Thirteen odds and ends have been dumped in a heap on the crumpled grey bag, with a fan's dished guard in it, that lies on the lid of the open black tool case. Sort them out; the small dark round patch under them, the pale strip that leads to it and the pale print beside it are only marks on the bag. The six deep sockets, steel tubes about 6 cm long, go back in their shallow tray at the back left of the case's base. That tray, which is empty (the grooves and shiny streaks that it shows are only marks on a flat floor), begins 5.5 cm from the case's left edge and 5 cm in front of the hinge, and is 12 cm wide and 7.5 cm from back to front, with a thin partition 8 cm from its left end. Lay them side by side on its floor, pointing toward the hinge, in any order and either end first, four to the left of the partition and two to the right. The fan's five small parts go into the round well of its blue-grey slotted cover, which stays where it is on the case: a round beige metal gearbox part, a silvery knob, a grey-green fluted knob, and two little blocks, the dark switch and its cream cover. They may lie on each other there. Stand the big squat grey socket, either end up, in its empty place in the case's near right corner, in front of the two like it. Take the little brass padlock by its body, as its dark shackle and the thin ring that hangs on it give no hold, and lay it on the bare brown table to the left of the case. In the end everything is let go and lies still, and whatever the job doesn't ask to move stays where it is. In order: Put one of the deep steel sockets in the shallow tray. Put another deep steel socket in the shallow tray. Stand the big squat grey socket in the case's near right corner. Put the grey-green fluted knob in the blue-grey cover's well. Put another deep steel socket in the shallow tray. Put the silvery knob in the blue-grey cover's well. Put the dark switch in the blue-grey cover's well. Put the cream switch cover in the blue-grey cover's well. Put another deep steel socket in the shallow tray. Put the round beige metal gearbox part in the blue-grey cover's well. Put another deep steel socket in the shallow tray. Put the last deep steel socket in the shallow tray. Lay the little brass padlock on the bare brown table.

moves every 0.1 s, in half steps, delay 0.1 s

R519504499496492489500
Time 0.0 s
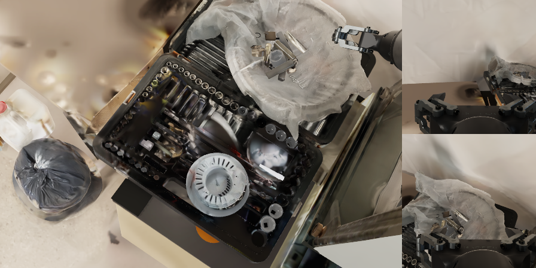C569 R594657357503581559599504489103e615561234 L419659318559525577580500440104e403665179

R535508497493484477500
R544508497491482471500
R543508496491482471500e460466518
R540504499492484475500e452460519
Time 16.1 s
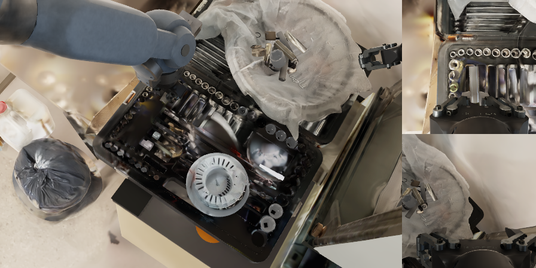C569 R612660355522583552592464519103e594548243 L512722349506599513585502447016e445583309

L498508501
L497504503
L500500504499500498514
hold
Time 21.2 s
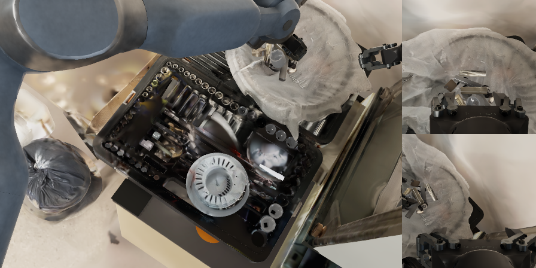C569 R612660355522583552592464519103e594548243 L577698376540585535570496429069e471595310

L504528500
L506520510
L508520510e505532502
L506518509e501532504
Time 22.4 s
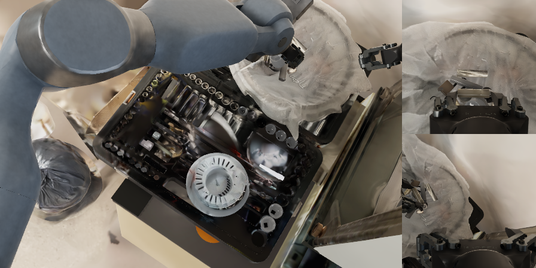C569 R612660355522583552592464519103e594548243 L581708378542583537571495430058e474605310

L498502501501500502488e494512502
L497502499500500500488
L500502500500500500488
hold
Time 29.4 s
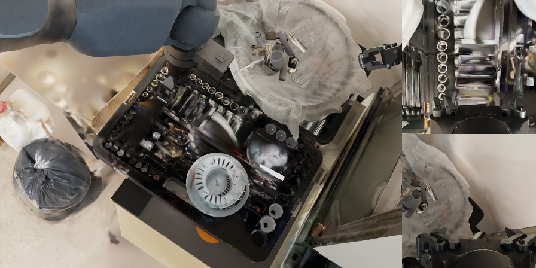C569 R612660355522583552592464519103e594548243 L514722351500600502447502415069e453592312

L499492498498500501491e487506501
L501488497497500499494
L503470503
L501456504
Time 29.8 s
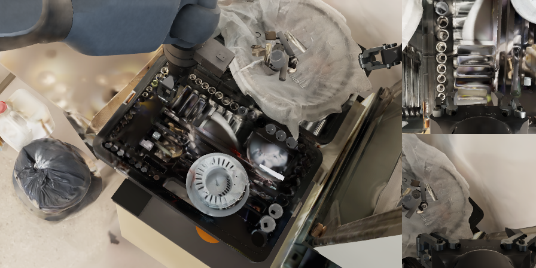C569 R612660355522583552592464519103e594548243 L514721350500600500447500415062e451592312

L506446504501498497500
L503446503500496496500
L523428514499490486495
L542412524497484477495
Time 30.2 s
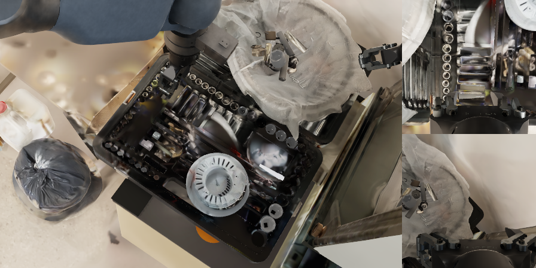C569 R612660355522583552592464519103e594548243 L515710350503600499449501414061e448587310

L553412537498480473492
L556424538495480472494
L553440537493480471492
L553450537493480471494
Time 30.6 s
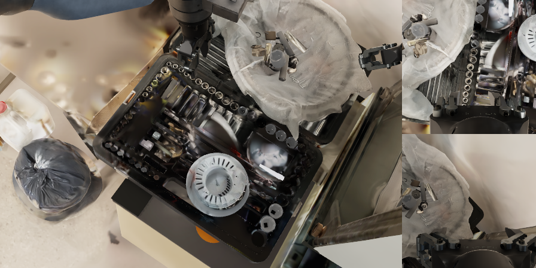C569 R612660355522583552592464519103e594548243 L527694355523597497462506408052e443585310

L551466536491480471493
L551472536491480471495
L549486536489478472500
L550494534487480473500
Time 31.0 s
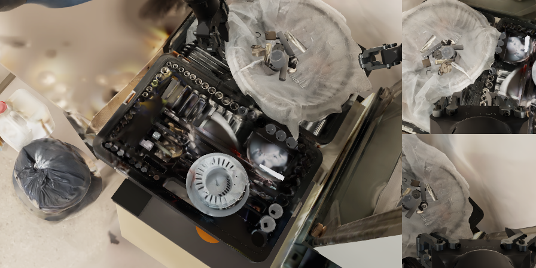C569 R612660355522583552592464519103e594548243 L540687361544590495477505403045e441591311

L550508534487482473500
L552516538487482473500
L550528534486484475500
L545532532487486479500
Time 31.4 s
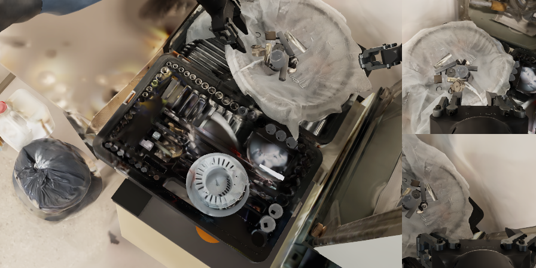C569 R612660355522583552592464519103e594548243 L552688367562578492490498401044e443602313

L533528523491488484500
L524522516494492490500
L522518511495496493500
L522518506496496495500
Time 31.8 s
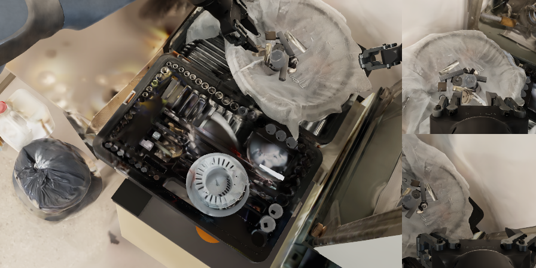C569 R612660355522583552592464519103e594548243 L561694371571570492496492400044e449612313

L516514507
L511512506499498498500
L510508504499498496500
L506508504
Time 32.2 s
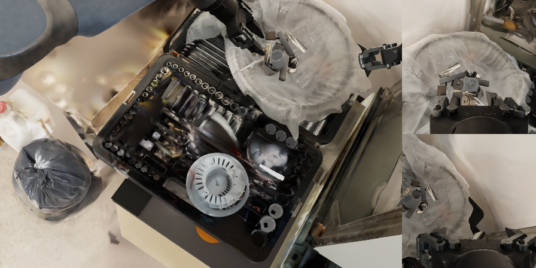C569 R612660355522583552592464519103e594548243 L564696371572569492498491400044e452615313

L505508502499498498500
L510506503
L509508501499498496500
L506504500
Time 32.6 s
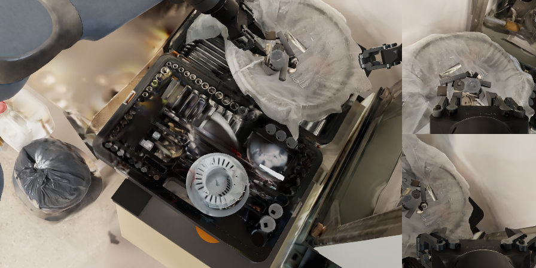C569 R612660355522583552592464519103e594548243 L566698371574567492499490401044e454617313

L499504503
L498498505
L498498505
hold
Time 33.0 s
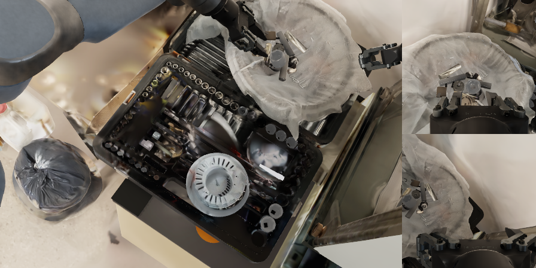C569 R612660355522583552592464519103e594548243 L566698372574567493499490401044e454618313

hold
hold
hold
L514514497
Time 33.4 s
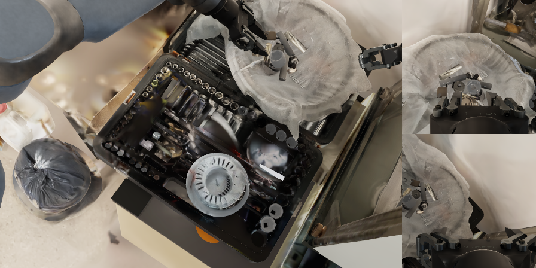C569 R612660355522583552592464519103e594548243 L566698372574567493499490401044e455618313

L526526496
L530528494
L513514501
L509508505
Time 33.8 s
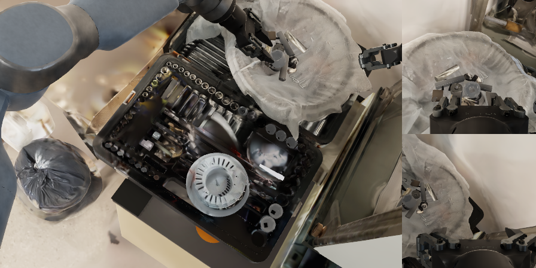C569 R612660355522583552592464519103e594548243 L571702370574567492499489401044e459621312

L512510504
L514514499
L510512498
L507508501
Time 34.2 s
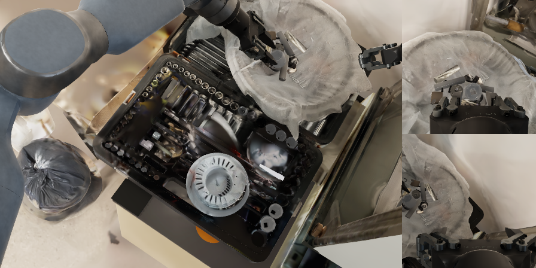C569 R612660355522583552592464519103e594548243 L573704370574567492499490401044e463623312

L509508501
L509508501
L508508499
L504506500
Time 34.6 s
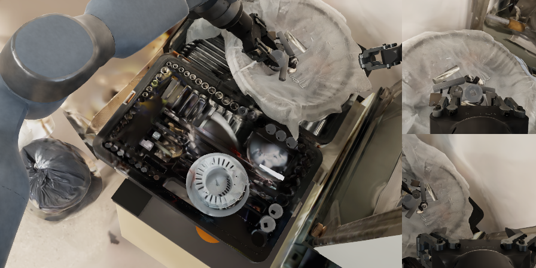C569 R612660355522583552592464519103e594548243 L575706370574567492499490401044e465624311

L503502501503500501477
L501500502503500501477
L500498500500500500484
L499498503500500500488
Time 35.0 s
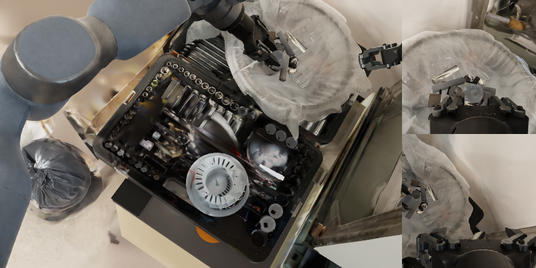C569 R612660355522583552592464519103e594548243 L576707370574567493499490400033e465625311

L499498503500500500488
L501500502500500500488
L500500500
hold
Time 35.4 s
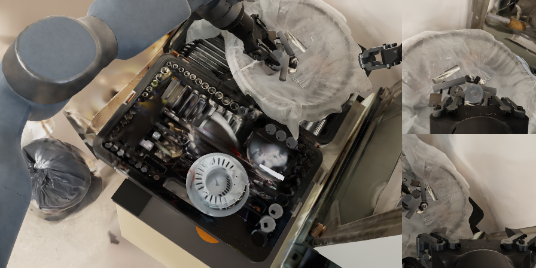C569 R612660355522583552592464519103e594548243 L575706371574567493499490400033e465625311

hold
L498492501
L498486501
L501470502
L503460501501500502490
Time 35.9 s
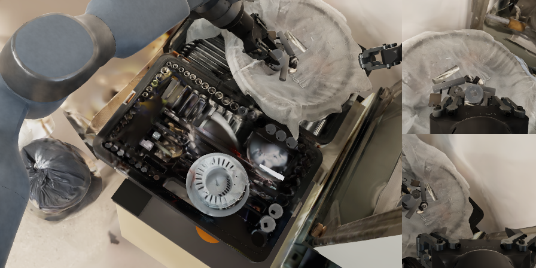C569 R612660355522583552592464519103e594548243 L575705370574567493499490401033e464623311

L501444480500498504490
L499432460500496506490
L502448430500498506490
L506472413499500507490
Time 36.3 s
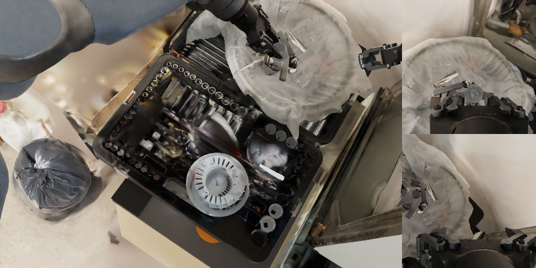C569 R612660355522583552592464519103e594548243 L573693366571571497505491401033e454614313

L503488410497502510490
L500488418499500509490
L500488420500498506490
L499496416499498509490e480458497
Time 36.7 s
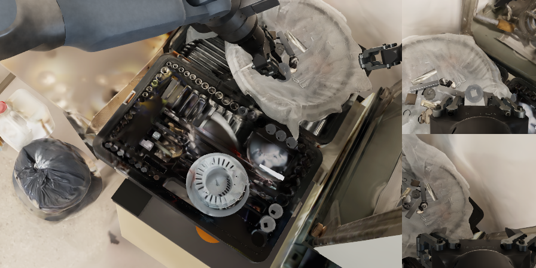C569 R612660355522583552592464519103e594548243 L572693351565576498508491401033e445607313

L502496441e497454497
L498496447501500508490
L491502439502496510490
L495500418499498509490
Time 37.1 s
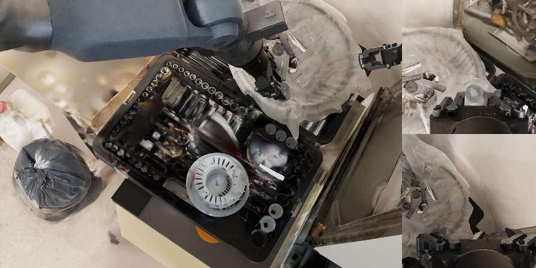C569 R612660355522583552592464519103e594548243 L571693341561579500511491401033e443601313

L500496442e507452495
L499498444500498504490e517440493
L488502444504496511490
L492504421501498513490
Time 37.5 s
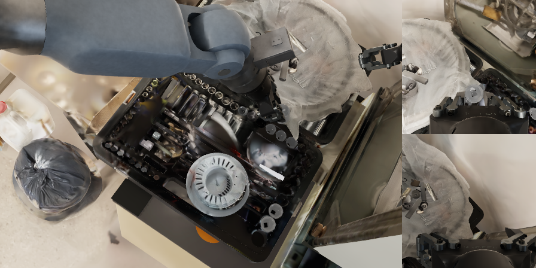C569 R612660355522583552592464519103e594548243 L570693329557582502515491402033e443594312

L497502443499500507490
L502500445500500504490e526452490
L496504441503494507490e536440488
L492506426504496511490
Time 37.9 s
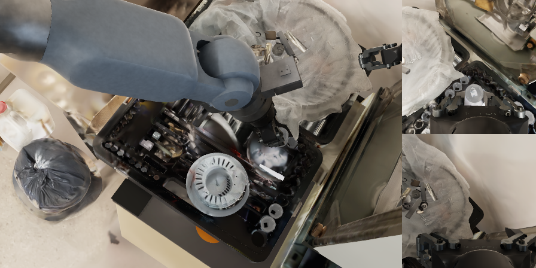C569 R612660355522583552592464519103e594548243 L569695315552586504519493402033e447588311

L492506447501500508490
L496506446500500506490
L496506441501494508490e535468490
L498510419499498509490e545466488
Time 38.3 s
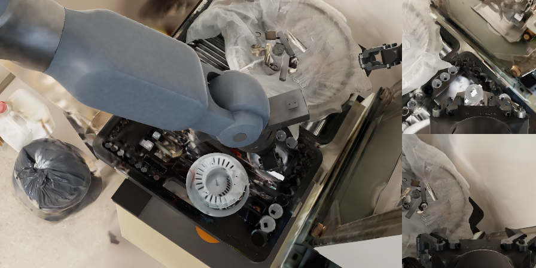C569 R612660355522583552592464519103e594548243 L568697303546589505524494403033e452583309

L494506453502500506490
L492510454502498506490
L493512440501494508490
L496514420501498508490
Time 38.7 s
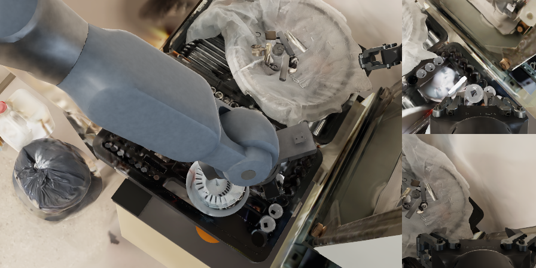C569 R612660355522583552592464519103e594548243 L566699294541591508527496404033e458580308

L500506451
L496512452500498506490
L494518448501494508490e529534508
L498520436500498506490e526550511
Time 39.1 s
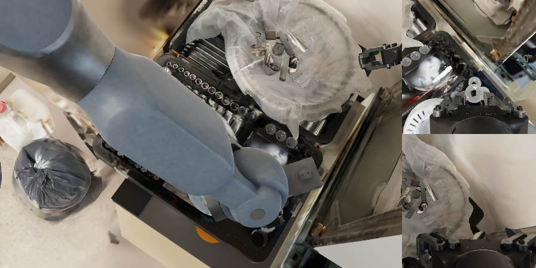C569 R612660355522583552592464519103e594548243 L565702284536593510530499405033e465580307

L499516453
L501518470499500503490
L500524483
L500526485501500502490e503558514
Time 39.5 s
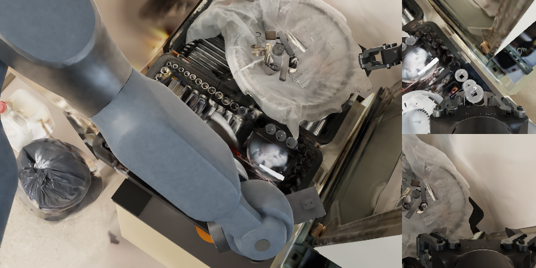C569 R612660355522583552592464519103e594548243 L564706275533594510531500405033e469587309

L499520492e495564515
L502516484498498501490
L503510490
L503510492e498538505
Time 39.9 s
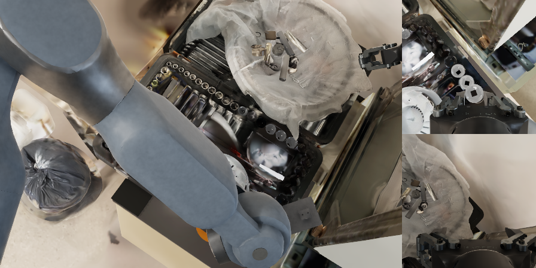C569 R612660355522583552592464519103e594548243 L564711273532594511532501405033e469596310

L502510495501500502490e492546507
L501510491
L503508492
L503504497
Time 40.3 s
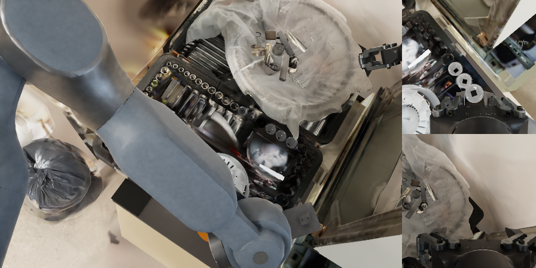C569 R612660355522583552592464519103e594548243 L564713272531594512532501405033e469602311

Le494524502
Le494522502
hold
hold
